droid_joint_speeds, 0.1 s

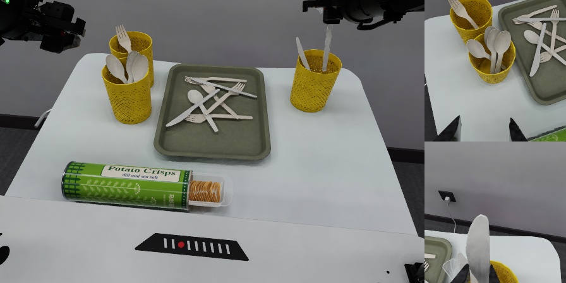R joints 11 90 54 6 2 1, 457 -225 217, 83 12 -54, 15 -99 0, 15. L joints -19 51 44 -37 -1 0, 263 209 246, 64 -23 -73, -34 -94 0, 35. Camera -166 -13 507, 68 0 -73, 4 -100 3

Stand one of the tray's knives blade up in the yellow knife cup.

[-0.01, 0.31, -0.29, 0.55, -0.03, 0.01, 1.00, 0.00, 0.00, 0.00, 0.00, 0.00, 0.00, 0.59]
